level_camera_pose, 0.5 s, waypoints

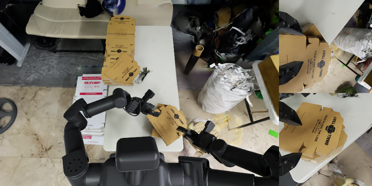R 289 1062 170, -32 87 39, 68 49 -54, 71. L 127 1062 321, 67 74 8, 49 -36 -79, 71. Camera 1241, 1 92 39, 100 -1 0
R572765293468587539568549446071 L532765330567574508549464421071

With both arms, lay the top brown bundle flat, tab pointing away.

R571765290470586541563550440070 L534765333567574507545467417070
